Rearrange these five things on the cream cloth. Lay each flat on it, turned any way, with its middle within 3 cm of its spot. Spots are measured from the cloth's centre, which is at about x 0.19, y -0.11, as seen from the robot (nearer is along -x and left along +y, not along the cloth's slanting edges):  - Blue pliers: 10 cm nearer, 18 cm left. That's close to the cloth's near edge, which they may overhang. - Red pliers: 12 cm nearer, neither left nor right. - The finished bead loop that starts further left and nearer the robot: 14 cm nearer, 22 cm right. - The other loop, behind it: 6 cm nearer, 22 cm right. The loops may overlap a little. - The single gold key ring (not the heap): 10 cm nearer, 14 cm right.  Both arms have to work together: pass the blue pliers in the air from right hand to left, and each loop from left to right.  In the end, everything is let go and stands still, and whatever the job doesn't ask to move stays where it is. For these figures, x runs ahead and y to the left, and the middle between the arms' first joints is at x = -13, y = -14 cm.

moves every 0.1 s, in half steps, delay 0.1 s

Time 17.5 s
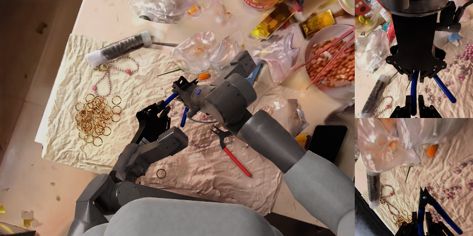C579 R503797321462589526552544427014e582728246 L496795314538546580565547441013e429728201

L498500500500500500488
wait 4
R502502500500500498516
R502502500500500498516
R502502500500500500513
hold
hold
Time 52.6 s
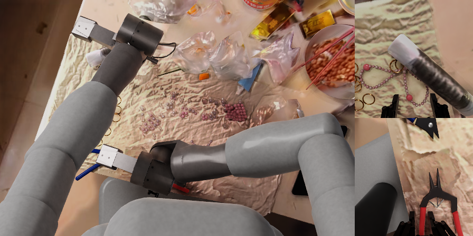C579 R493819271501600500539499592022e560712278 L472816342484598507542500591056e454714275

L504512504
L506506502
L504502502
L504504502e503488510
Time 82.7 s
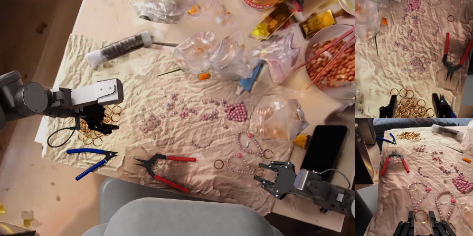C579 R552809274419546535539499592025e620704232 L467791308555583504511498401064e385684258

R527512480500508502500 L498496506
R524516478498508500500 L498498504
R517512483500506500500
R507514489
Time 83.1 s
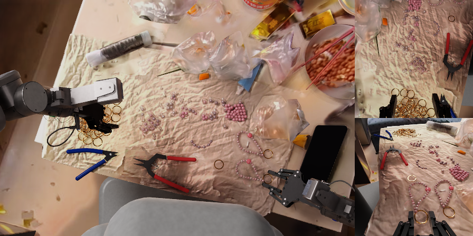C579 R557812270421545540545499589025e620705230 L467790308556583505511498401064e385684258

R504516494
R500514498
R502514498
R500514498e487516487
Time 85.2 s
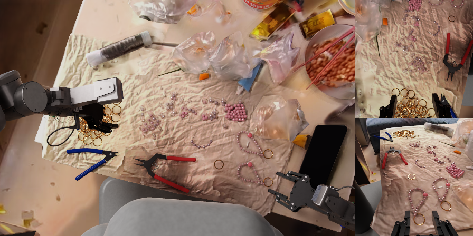C579 R562805268421545541546499589037e623699227 L467790308556583505511498401064e385684258

R532446500
R522462500
R510482501
R506494502
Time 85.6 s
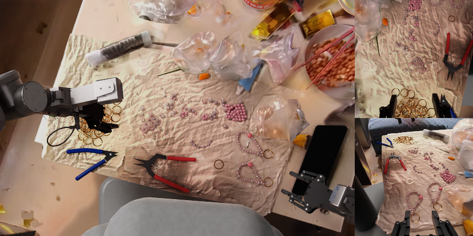C579 R567797268421545541546499589037e628691227 L467790308556583505511498401064e385684258

hold
hold
hold
hold
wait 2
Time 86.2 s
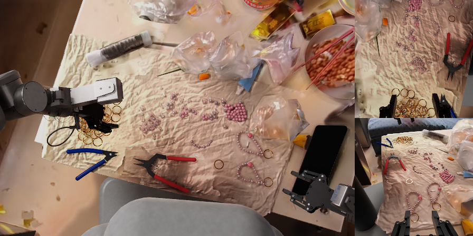C579 R567797268421545541546499589037e628690227 L467790308556583505511498401064e385684258

hold
hold
hold
hold
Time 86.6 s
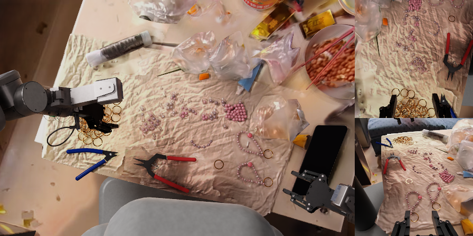C579 R567797268421545541546499589037e629690227 L467790308556583505511498401064e385684258

hold
hold
hold
hold
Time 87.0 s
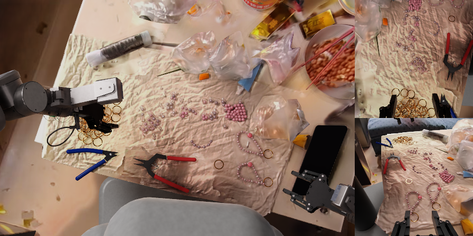C579 R567797268421545541546499589037e629690227 L467790308556583505511498401064e385684258

hold
hold
hold
hold
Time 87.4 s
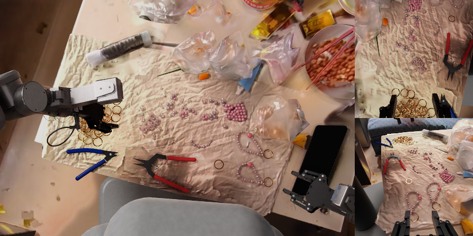C579 R567797268421545541546499589037e629690227 L467790308556583505511498401064e385684258

done
